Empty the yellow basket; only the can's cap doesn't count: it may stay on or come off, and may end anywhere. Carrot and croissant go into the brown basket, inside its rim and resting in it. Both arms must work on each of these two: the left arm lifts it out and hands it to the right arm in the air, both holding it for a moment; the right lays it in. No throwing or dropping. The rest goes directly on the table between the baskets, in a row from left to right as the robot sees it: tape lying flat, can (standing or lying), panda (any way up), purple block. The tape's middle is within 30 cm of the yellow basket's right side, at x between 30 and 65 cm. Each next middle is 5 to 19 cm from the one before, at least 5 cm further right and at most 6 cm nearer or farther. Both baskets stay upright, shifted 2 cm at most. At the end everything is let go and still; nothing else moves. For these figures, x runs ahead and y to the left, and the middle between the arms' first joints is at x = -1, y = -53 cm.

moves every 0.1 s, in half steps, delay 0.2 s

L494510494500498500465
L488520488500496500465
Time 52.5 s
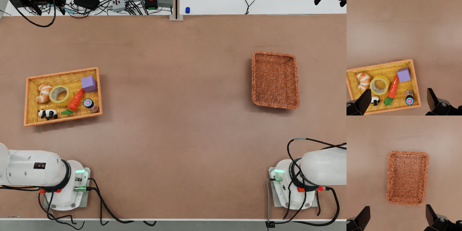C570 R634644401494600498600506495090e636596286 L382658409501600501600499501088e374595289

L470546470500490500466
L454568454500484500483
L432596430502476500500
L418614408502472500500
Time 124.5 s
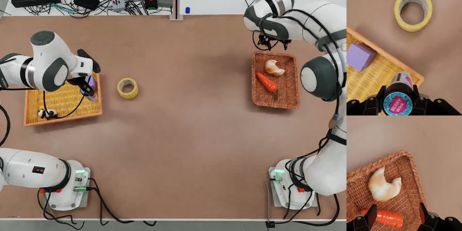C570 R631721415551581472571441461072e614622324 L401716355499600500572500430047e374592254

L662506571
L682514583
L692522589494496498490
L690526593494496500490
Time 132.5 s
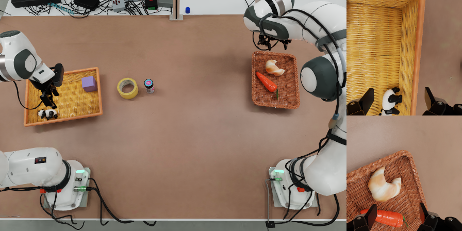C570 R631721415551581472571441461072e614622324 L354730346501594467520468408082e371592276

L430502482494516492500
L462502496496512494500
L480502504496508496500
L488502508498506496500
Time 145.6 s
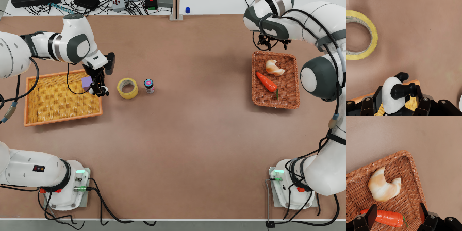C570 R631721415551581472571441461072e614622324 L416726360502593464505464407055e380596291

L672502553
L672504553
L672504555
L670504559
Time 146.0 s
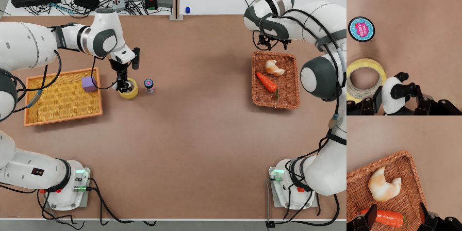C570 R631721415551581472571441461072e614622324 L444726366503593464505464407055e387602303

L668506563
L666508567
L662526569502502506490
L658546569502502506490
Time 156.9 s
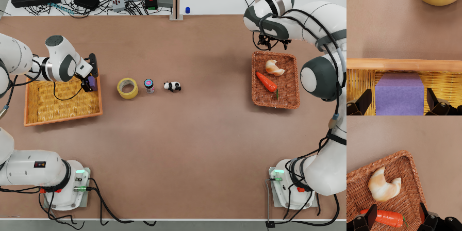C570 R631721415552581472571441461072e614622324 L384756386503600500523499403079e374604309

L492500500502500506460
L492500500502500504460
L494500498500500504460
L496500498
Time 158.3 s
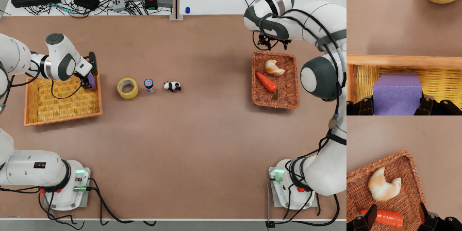C570 R631721415552581472571441461072e614622324 L383752387499600501523501403059e374602305

L564358478
L572410476500500494490
L570452478498500494490
L548482482496498492490
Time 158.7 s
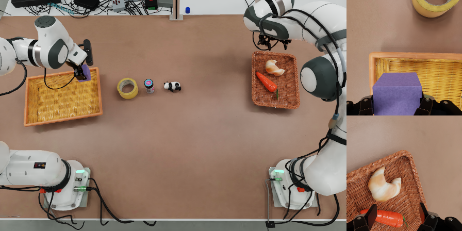C570 R631721415552581472571441461072e614622324 L385730388497600502522502402059e375596292

L530494482494498492490
L518494484494498494490
L514494486496498494490
L514494488496498494490
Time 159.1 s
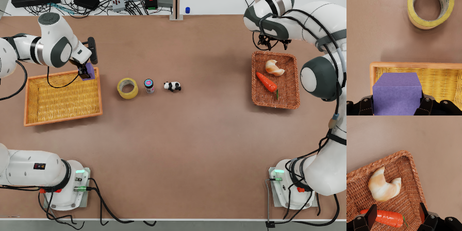C570 R631721415552581472571441461072e614622324 L391727387497600502521503402059e376595288

L514494488496498494490
L512492488496498494490
L508492492
L502490496
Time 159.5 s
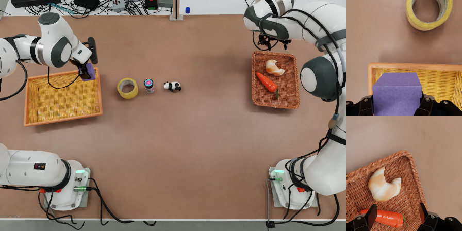C570 R631721415552581472571441461072e614622324 L392727386499600501523501403059e376595288

L498490500
L496490500
L496494502
hold
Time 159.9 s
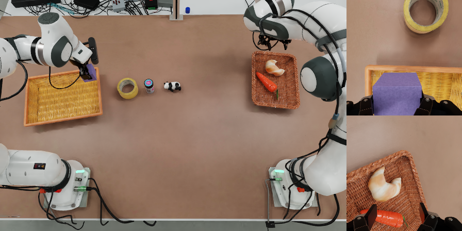C570 R631721415552581472571441461072e614622324 L393727385500600500523500403059e376594287

hold
hold
hold
L514502500
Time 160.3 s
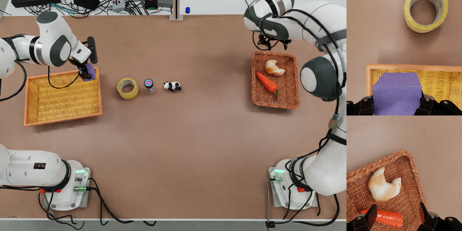C570 R631721415552581472571441461072e614622324 L393726385500600500523500403059e376594287

L526502500
L564502498
L596502499
L642502499
L672504501
L690508505
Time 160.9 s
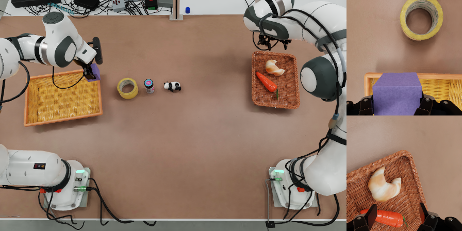C570 R631721415552581472571441461072e614622324 L401725384501600501521501402059e377594287

L694514509
L690518513
L684520517
L684522521500498506490
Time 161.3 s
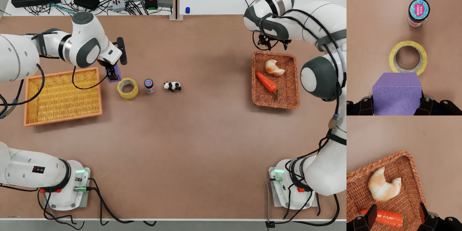C570 R631721415552581472571441461072e614622324 L430723382502600501522500402059e382596290

L686522523500498506490
L688522523500498506490
L690524523502498506490
L692524523502498506490
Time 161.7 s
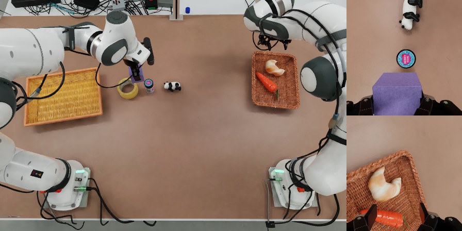C570 R631721415552581472571441461072e614622324 L458722380502600500521499402059e390600299

L694526523502496506490
L696528525502496506490
L698528527504496506490
L696546529504496504490
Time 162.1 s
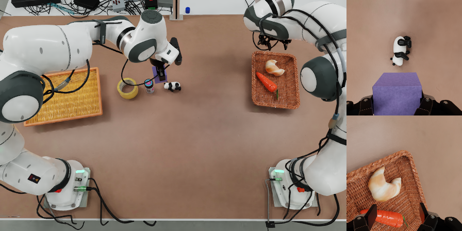C570 R631721415552581472571441461072e614622324 L486722379502600499521498402059e401609308

L694562529504496504490
L664598531506494506490
L634630533506494506490
L590654536508494506490
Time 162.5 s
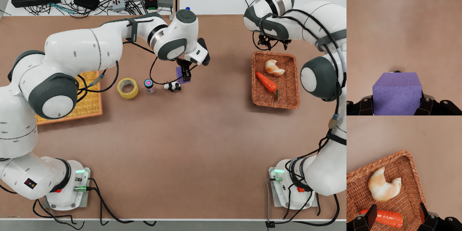C570 R631721415552581472571441461072e614622324 L514723378502600497520497402059e415624315

L558664534508494506490
L530642532508494506490
L516614530510494504490
L514586528512496504490
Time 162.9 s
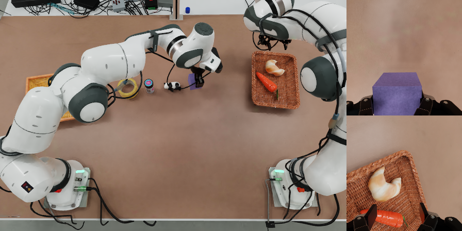C570 R631721415552581472571441461072e614622324 L527741379501600495520495402059e428644319

L512568524514496502490
L512552520514498502490
L512546518514498504490
L510538518514498504490
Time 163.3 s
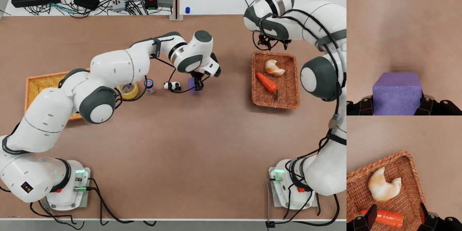C570 R631721415552581472571441461072e614622324 L528751380501600494522494403059e430652321

L510534518514498504490
L508534516514498504490
L506534516514498504490
L506534516514498504490
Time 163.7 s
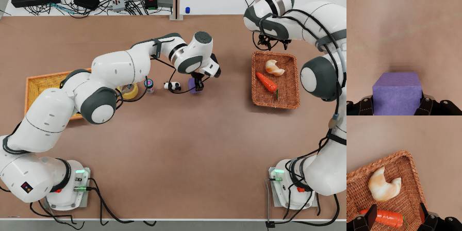C570 R631721415552581472571441461072e614622324 L528752380501600494522494403059e430654320

L508530512510498502490
L508520506506498502490
L506510506
L502500506
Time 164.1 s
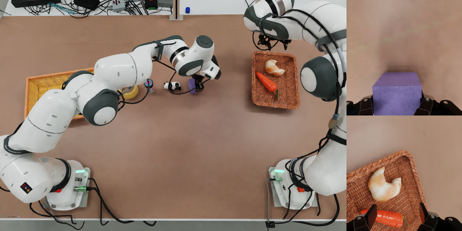C570 R631721415552581472571441461072e614622324 L529756382500600499522499402059e431655320

L498494504
L494494502
L494496498
L494498496
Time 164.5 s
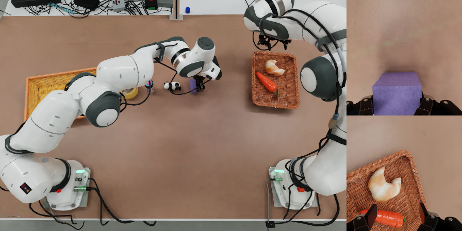C570 R631721415552581472571441461072e614622324 L530757383500600501523501403059e432657320

L494498496
L494498496
L494498496
L494498496
L494498496
L496498496
L498498496
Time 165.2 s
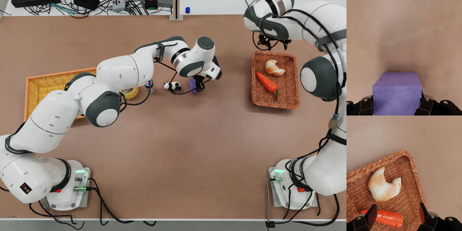C570 R631721415552581472571441461072e614622324 L530757383500600501523501403059e432657320

L498498496
L500498496
L500496496
L500496496
L500498496
hold
L498500498500500500530
L498500498500500500530
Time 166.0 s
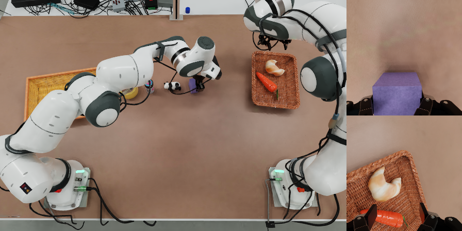C570 R631721415552581472571441461072e614622324 L530757383499600500523500403059e432657320

L498500498500500500530
L498500500500500500522
L500500500500500498509
hold
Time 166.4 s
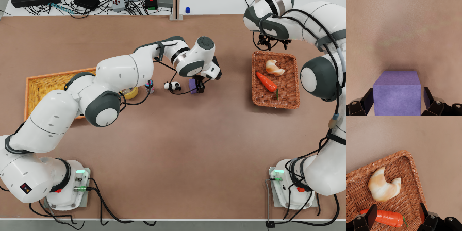C570 R631721415552581472571441461072e614622324 L529757382499600500523500403084e432657320

hold
L504502502
L506502502
L506502502
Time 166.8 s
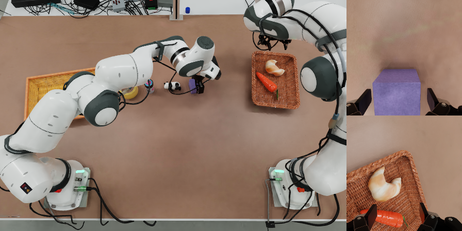C570 R631721415552581472571441461072e614622324 L529756382499600500523500403088e432656320

L504502502
hold
L502486500
L500472500
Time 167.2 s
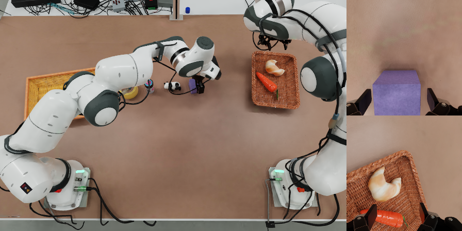C570 R631721415552581472571441461072e614622324 L529757382500600500523500403088e432656320

L500432500
L498398498
L494372496
L490358490
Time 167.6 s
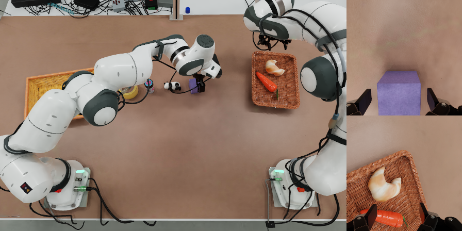C570 R631721415552581472571441461072e614622324 L530752383501600501523501403088e431654319

L488386488496500504500
L490418488496500504500
L492460486494500504500
L494492486492500502500
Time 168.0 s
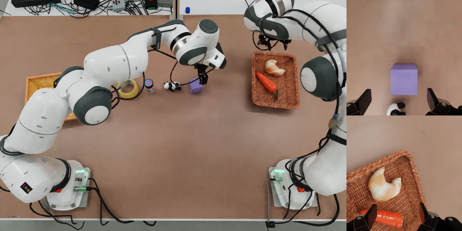C570 R631721415552581472571441461072e614622324 L530732384501600503522503403088e429646318

L496506488492500502500
L498508488492500502500
L500506490492500502500
L500504490494500500500
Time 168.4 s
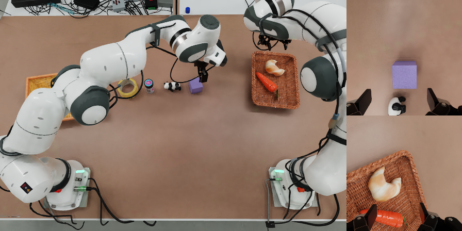C570 R631721415552581472571441461072e614622324 L529728384500600503522503403088e429643317

L504502494
L504502498
hold
L502502504
